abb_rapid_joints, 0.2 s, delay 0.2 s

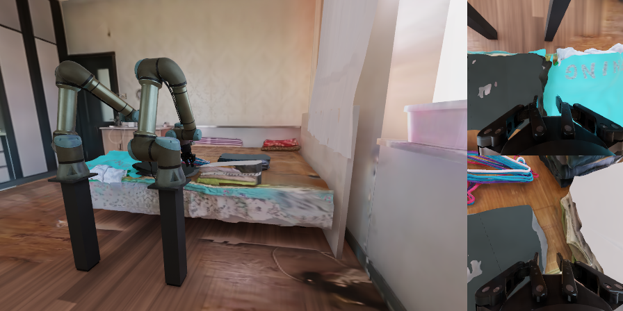R joints 86 -76 139 -165 -96 -163, 437 -221 100, 20 -12 -97, -35 -93 4, 44. L joints 59 -80 119 -127 -87 -30, 475 185 184, 0 7 -100, 2 100 7, 45. Camera -887 -803 438, 97 18 -18, 19 -98 0
T_ROB_R: MoveAbsJ [86.4,-75.7,139.0,-165.5,-96.0,-163.0], vmax, fine, tool0;
T_ROB_R: g_MoveTo 43.6;
T_ROB_L: MoveAbsJ [58.5,-80.3,119.1,-127.0,-86.7,-29.9], vmax, fine, tool0;
T_ROB_L: g_MoveTo 44.9;

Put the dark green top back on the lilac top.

T_ROB_R: MoveAbsJ [86.3,-74.7,139.1,-166.4,-96.0,-163.2], vmax, fine, tool0;
T_ROB_R: g_MoveTo 43.9;
T_ROB_L: MoveAbsJ [58.7,-79.9,119.2,-127.6,-86.7,-29.8], vmax, fine, tool0;
T_ROB_L: g_MoveTo 44.3;
